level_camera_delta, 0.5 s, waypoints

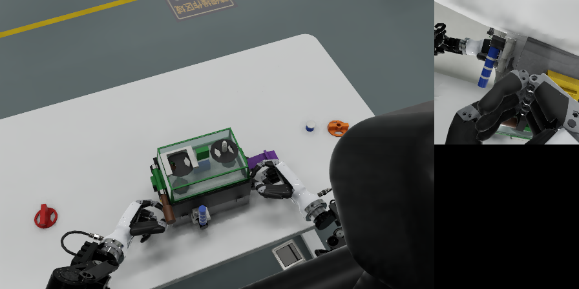R 75 884 505, -95 -26 17, 17 3 99, 0, tips -66 121 182, -75 151 201, -73 119 151, -92 124 140, -112 129 130. L -107 892 419, 90 3 43, -41 34 84, 0, tips 49 124 183, 52 161 193, 53 126 143, 74 131 135, 94 134 126. Camera 968, 0 83 56, 100 0 0

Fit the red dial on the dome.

R508499503500500500500t500500500i500500500 L491502495500500501500t500500500i500500500
